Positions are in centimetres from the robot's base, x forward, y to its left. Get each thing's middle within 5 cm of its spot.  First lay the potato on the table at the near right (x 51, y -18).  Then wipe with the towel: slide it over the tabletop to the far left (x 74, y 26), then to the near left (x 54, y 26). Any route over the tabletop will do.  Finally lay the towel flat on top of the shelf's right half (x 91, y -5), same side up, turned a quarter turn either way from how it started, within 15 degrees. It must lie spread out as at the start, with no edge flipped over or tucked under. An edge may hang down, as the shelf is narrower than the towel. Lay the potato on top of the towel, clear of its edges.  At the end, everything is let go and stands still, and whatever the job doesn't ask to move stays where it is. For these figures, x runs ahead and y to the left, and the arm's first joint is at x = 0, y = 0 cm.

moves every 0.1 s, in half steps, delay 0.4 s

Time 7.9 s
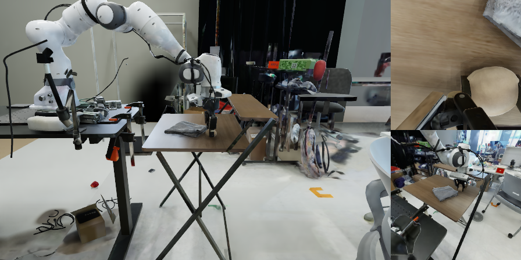C516 R518584523500600500486500599044e417457543

R317462466502458501490
R297478465503450499490
R287480469504446498490
R306488480505450496490
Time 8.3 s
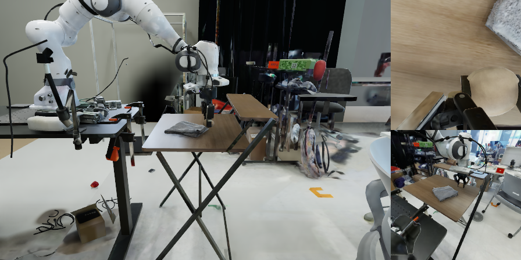C516 R510571519499600499480500598044e412443542

R327494489503456495490
R369516501503466492490
R402538509503474492490
R435552513503484492490
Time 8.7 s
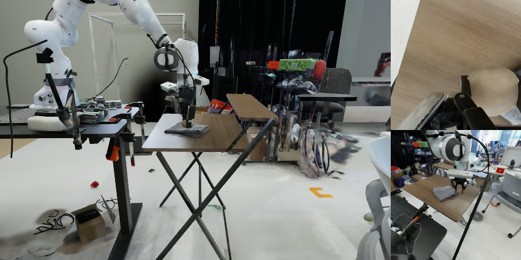C516 R484571510497600499458499591044e403429537

R458560514502488494490
R478554512502492494490
R489548510500494493490
R496530507501494491490
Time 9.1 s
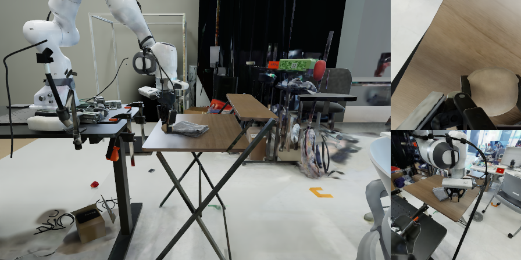C516 R467577508496600500448498585044e399424533

R501514503501494491490
R504502500500496493490
R504496500500496493490
R505494503500496493490
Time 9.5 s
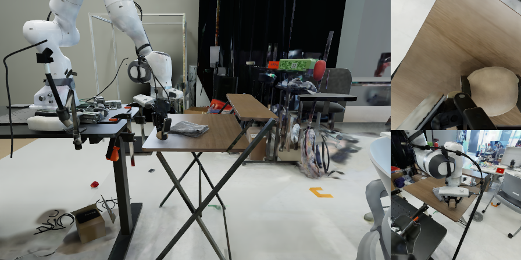C516 R463585509496600500446498584044e400427531

R505494503500496493490
R502496504502496494490
R498498506
R496498507
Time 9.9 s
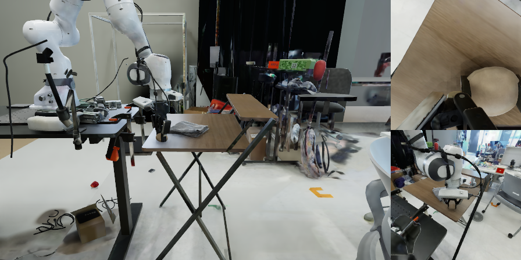C516 R463585509497600500446498584044e401428531

R495496504
R498496503
R498494503
R499494502
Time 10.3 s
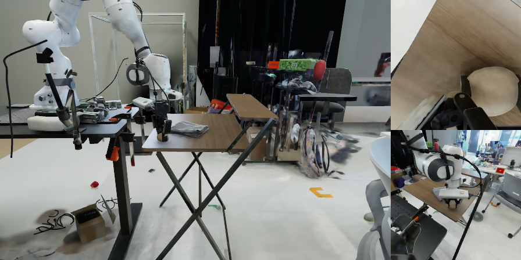C516 R464585509500600500445500583044e400428530

R497494501
R498496499
hold
hold
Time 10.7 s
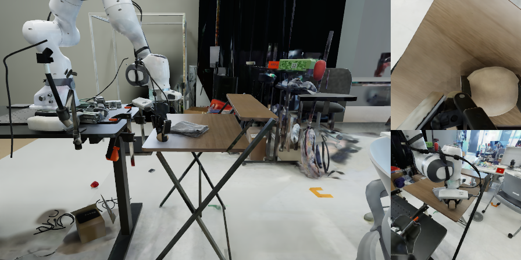C516 R464585509500600501445499583044e400428530

R498500499499500502540
R498500499499500502540
R498500499499500502540
R498500499499500502535
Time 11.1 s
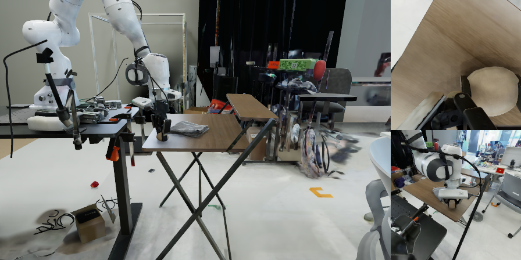C516 R464585509500600501445500583044e400428530

R498500499499500502526
R498500499499500502516
R498500499499500502507
hold
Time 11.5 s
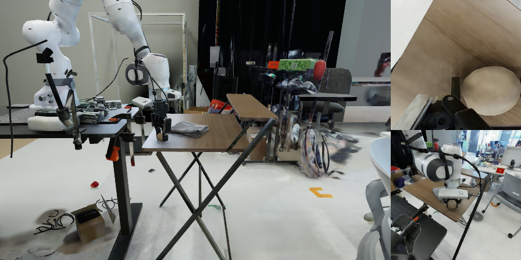C516 R464585509500600501445500583066e400428530

hold
hold
hold
hold
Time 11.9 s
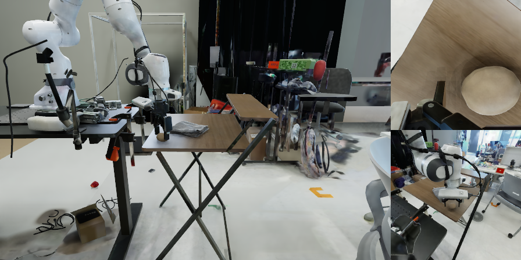C516 R464585509500600501444500583088e400428530

hold
hold
R503478502
R505458503
R516428512500498500500
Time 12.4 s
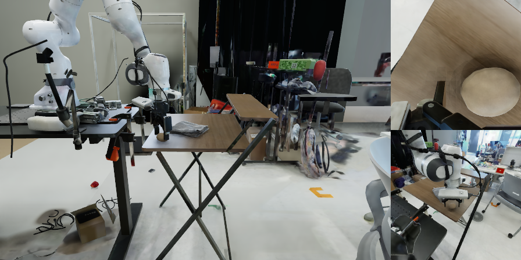C516 R463585509500600500444500583088e400428530

R522404521500494500500
R541402543501484498500
R557408563503474499500
R581426585503460499500
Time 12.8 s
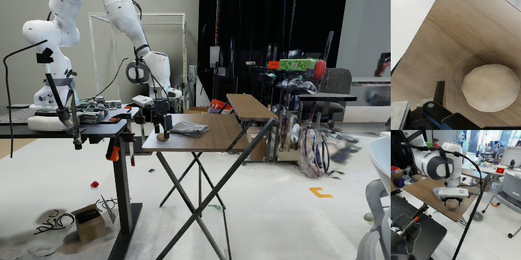C516 R465581509499600500444500583088e398425532

R601440595503450499500
R617452596503446499500
R624460596503444499500
R618468583503448499500
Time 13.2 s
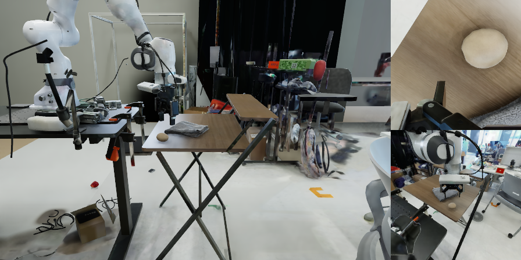C516 R471568514499600499438500579088e395419535

R611480571503454499500
R593494552503464499500
R577504540504470500500
R555514521504480500500
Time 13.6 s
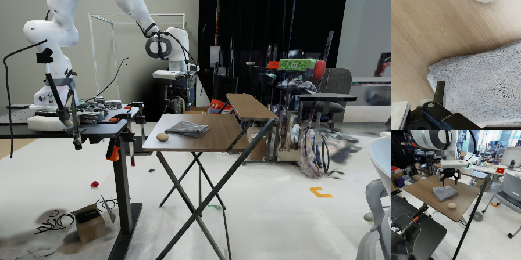C516 R484558529499600499421500561088e395418540

R538518510506488499500
R528520504506492499500
R522518502506494499500
R519516503506494499500
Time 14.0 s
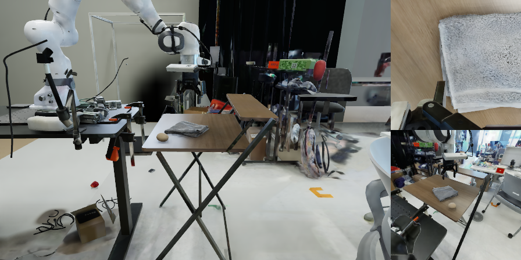C516 R496553538499600498411500546088e398420543

R519516503506496499500
R517514504
R513512501
R507506500
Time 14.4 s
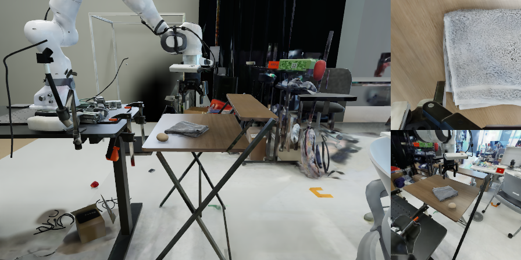C516 R497553538499600498410500544088e400422543

hold
hold
R498496503
R495496504
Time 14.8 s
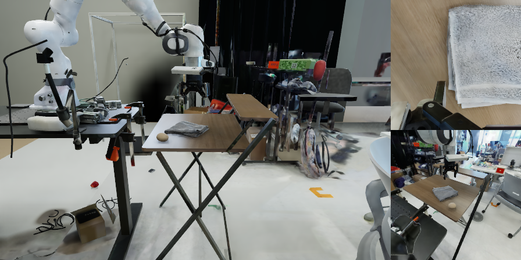C516 R499555539499600500410499543088e401424542

R496498502
R494498501
R494498501
R494498501
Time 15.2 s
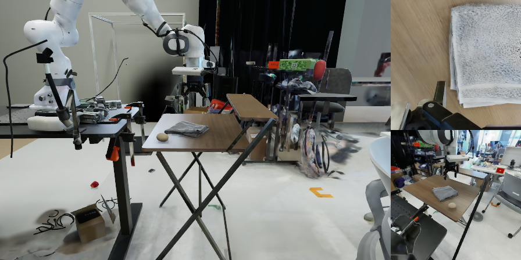C516 R500555539499600501409499542088e401424541

R494498501
R494498501
R496498500
R496498500
R496498500
R496498500
R496496500
R498496499
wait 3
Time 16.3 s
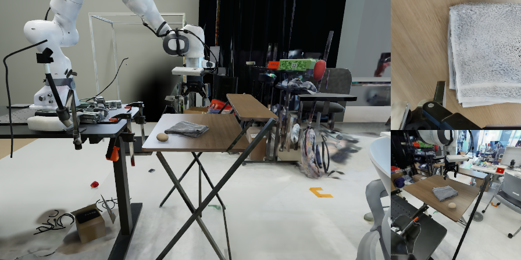C516 R499556539499600501410499543088e401424541

hold
hold
R506522499498500499460
R512544500498500499460
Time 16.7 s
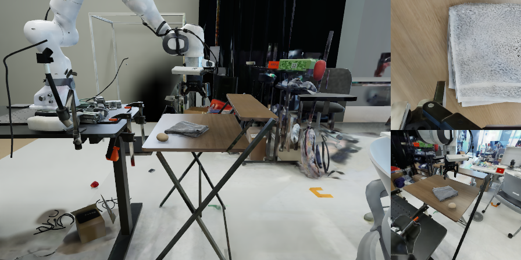C516 R499555539499600501410499543088e401424541

R518576502498500499460
R528602504498500499467
R537612502499500497477
R543610499499500494487
R543596496499500494500
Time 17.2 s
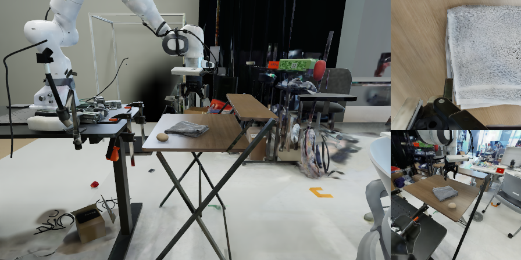C516 R498557539498600501410498543064e402426541

R539580494497500493500
R537566495497500493500
R534556495496498495500
R532552494496498495500
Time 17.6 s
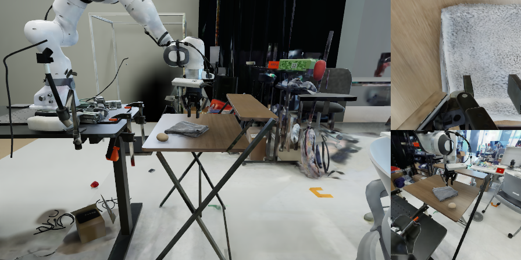C516 R498571540497600502410496543040e407432541

R532550494496498495500
R529550495497500493500
R528550494497500493500
R527542496497500493500
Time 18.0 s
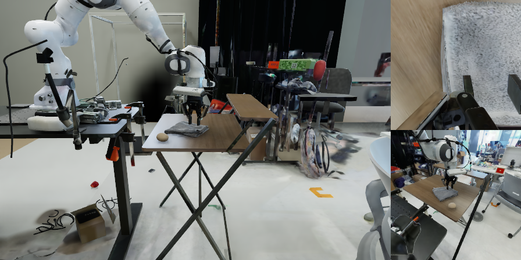C516 R499578540497600502410496543040e410438541

R527534496496498495500
R525530495496498495500
R524530496496498495500
R522530495496500495500
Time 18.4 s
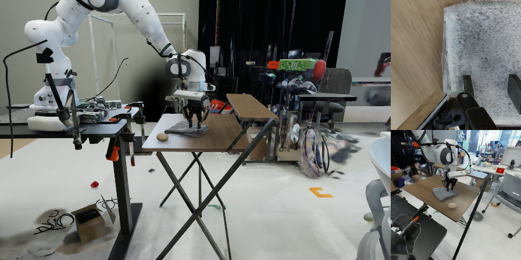C516 R500581540497600502410496543040e411440541

R522530495496500495500
R519530496
R517530496
R514530497
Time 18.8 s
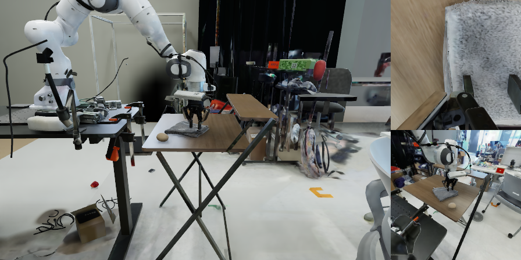C516 R500581540497600501409497542040e411441541

R514528497
R514528497
R514528497
R514528497498500496460
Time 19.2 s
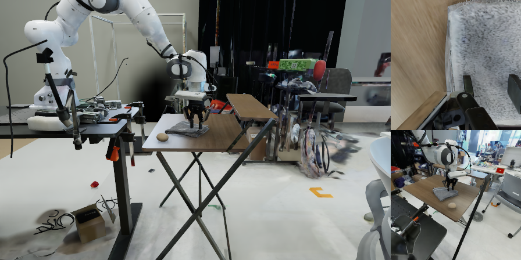C516 R501581539498600501409497542040e411441541

R514528497498500496460
R512530496498502496462
R508530498498502499473
R502528501498502499483
R502524501498500499484
R502522501498500499484
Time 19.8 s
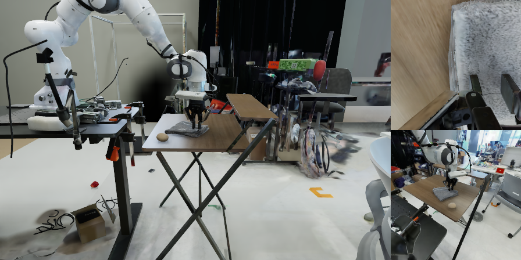C516 R503581539499600501409499542017e412442541

R502520501500500500484
R502520501
R502520501
R502518501
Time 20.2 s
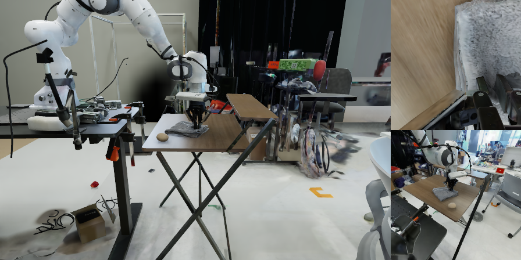C516 R503582539499600500409499542016e412443541

R502518501
R502518501
R502518501
R502518501
R502518501
R502518501
R502518501
R502518501
R502518501
R507504514
R513492527500502500490
R525490554499512497490
R534488576500520496490
R546492603503532492490
R558494618505542489490
R565498625506548487490
R571500626506552487490
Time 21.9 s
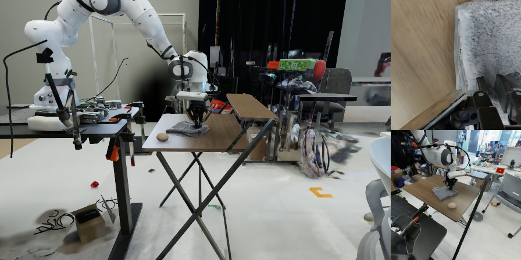C516 R505582544500600500411500545016e413443544

R574502626505554484490
R576502627505554484490
R576502627505554484490
R576502627507554485490
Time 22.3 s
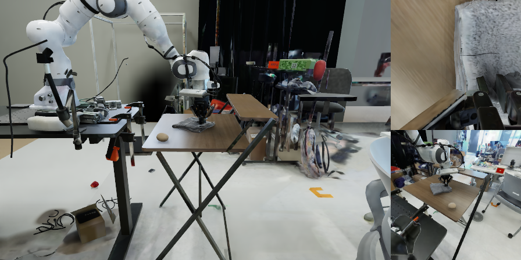C516 R510581560504600501420503560016e414445551

R573502620507552485490
R570504614507550485490
R542504591506546490490
R516506575506544494490
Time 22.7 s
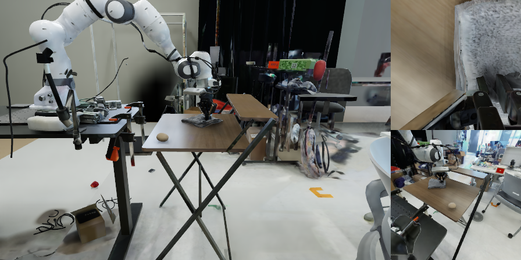C516 R520581583512599501441507580016e416451565

R469506544504538500490
R433504523504534505490
R390502505505534510490
R350500497506534516490
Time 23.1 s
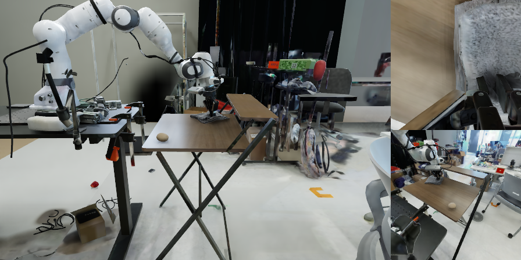C516 R526581598518598500458508590016e416456574

R318500491506534520490
R298498489505534522490
R289498489505534522490
R286496489505534522490
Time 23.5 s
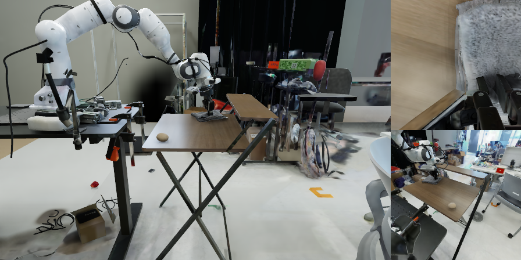C516 R519581603518598498475506597016e413452580

R304494503503530521490
R324492516504528519490
R366492547502522515490
R402492572502518511490
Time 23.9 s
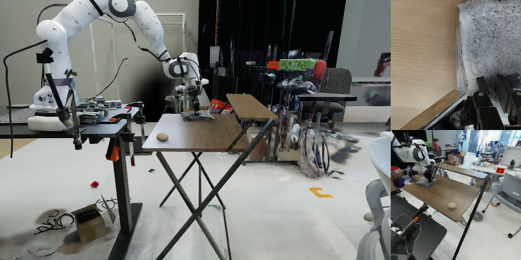C516 R497582604509600499489502599016e408440582

R444492595502512508490
R475492605503508507490
R492492594501506506490
R505494581501504506490
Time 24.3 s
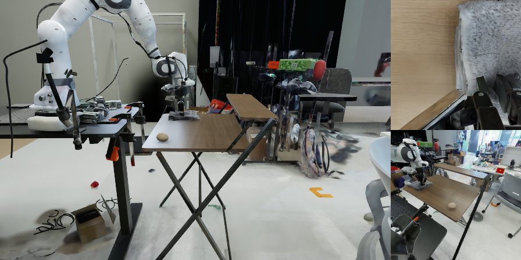C516 R478582609502600499500501600016e403432585

R507500552501504506490
R504504527501504506490
R502506508501504506490
R499504502501504506490
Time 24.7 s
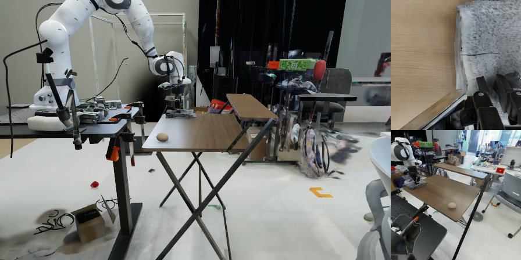C516 R476581623502600500501500600016e401432591

R496502502501504506490
R496500502501504506490
R496498502501504506490
hold
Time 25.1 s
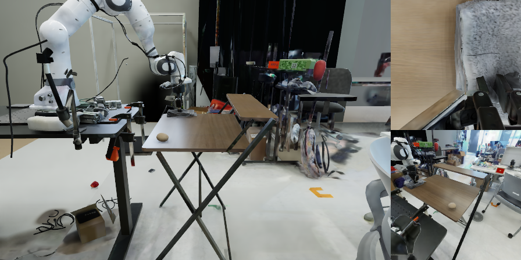C516 R477581626503600500501500600016e401434592

hold
hold
hold
hold
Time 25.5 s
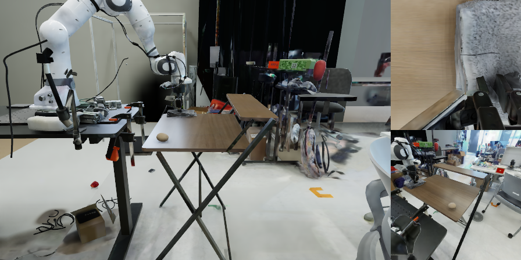C516 R477581626501600500503500600016e401434592

hold
hold
hold
hold
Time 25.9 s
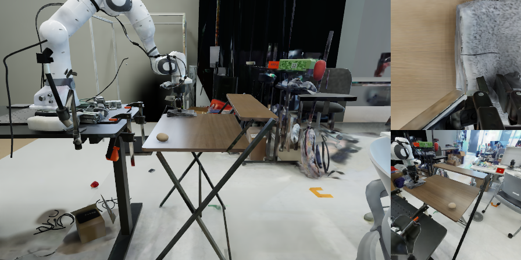C516 R477581626500600500504500600016e401434592

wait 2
R504478505503500499490
R505456510506500499490
R508418521512500500490
R508384529514498500490
R513354527517498499490
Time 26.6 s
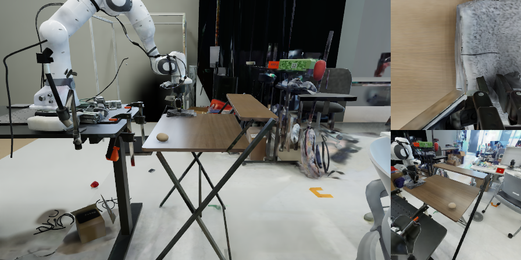C516 R476581627500600500504500600016e401434591

R517338522518496497490
R531336503517494492490
R544338488516494486490
R561348468512494481490
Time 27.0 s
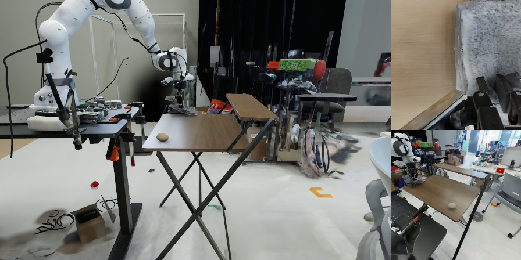C516 R480570632501600506505494600016e399429588

R572354458510492478490
R582362453509492475490
R590364456507494474490
R603372457507498471490
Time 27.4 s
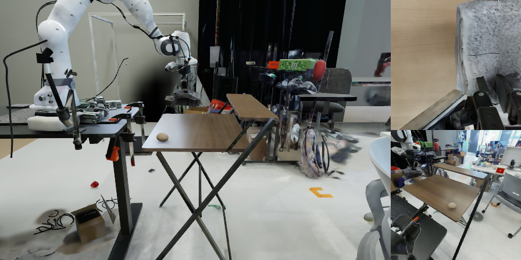C516 R488550633506599514504486599016e395421583

R612380458505500470490
R627394458502504468490
R640404456500508467490
R653420453497510465490
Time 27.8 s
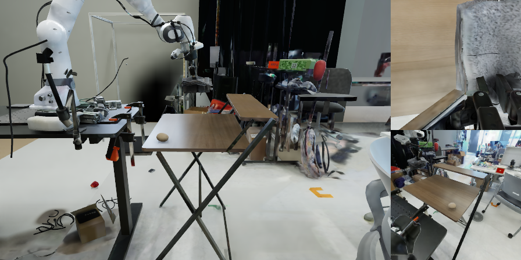C516 R502530626518597518501481598016e392415577

R668438453495510463490
R679464453492510464490
R688484451491510466490
R685500452491508470490
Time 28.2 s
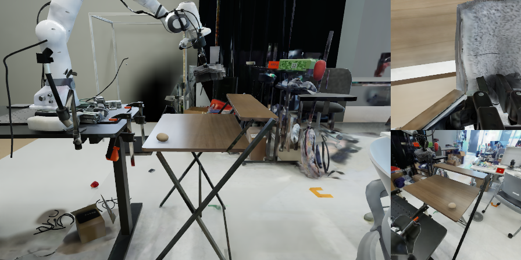C516 R519513620532593520502478598016e393415574

R679510453489504472490
R652522440492502476490
R625532428491500480490
R588544407490500486490
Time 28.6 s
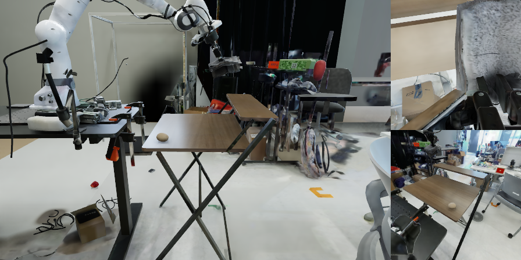C516 R544506611547587516505479598016e401425574

R562546392491500492490
R536546385490504494490
R516544382490508496490
R502542385489510498490
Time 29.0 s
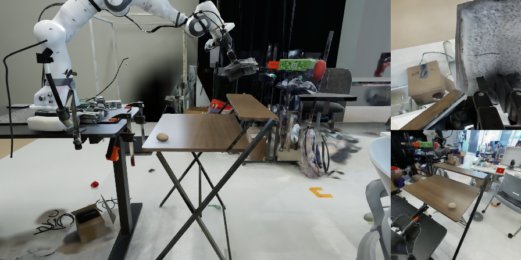C516 R561511599554583513507481598016e411439572

R493542384487512499490
R487544380486514500490
R482546377486516500490
R478548374486518500490
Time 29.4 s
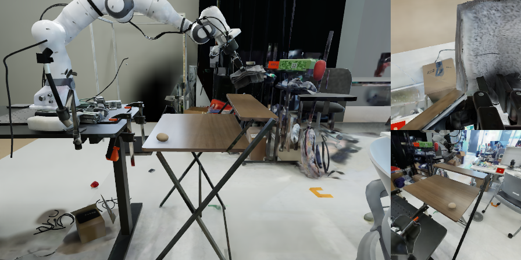C516 R564519582553584508512483598016e414445567

R479548373486520500490
R478548372486520500490
R479546373486520500490
R479546373486518500490
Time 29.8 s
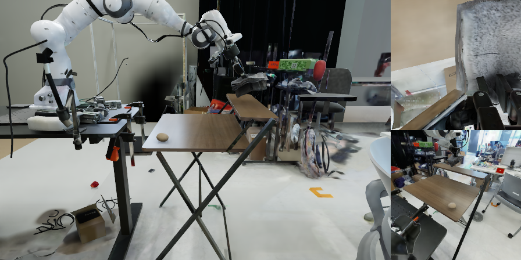C516 R562527561551586499521488597016e415446562

R480548371483518501490
R485552390486514500490
R491554411487512499490
R500548445488506497490
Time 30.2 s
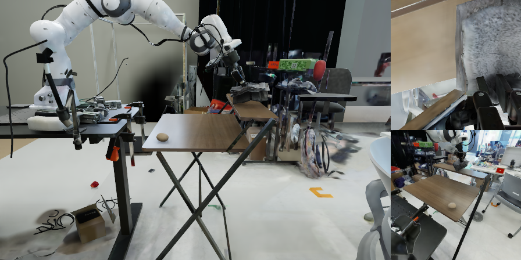C516 R559534544548587492531492595016e415447559

R506540468490502496490
R508528484490498496490
R506522490490498496490
R505522492492498497490
